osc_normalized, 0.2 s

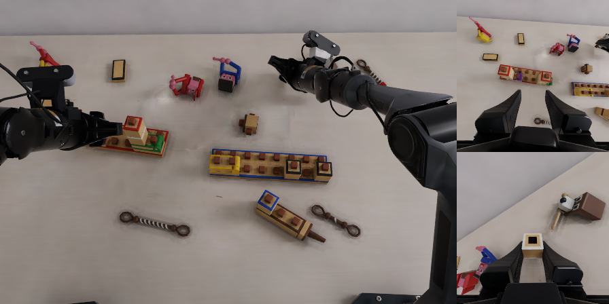R 567 -158 35, 71 19 -68, -21 -86 -46, 31. L 326 241 178, 54 -11 -84, -7 -99 8, 46. Camera -4 8 698, 47 -1 -88, -2 -100 0

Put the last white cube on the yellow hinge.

[-0.131, -0.040, 0.022, 0.232, 0.287, -0.277, 1.00, 0.000, 0.000, 0.000, 0.000, 0.000, 0.000, 0.06]
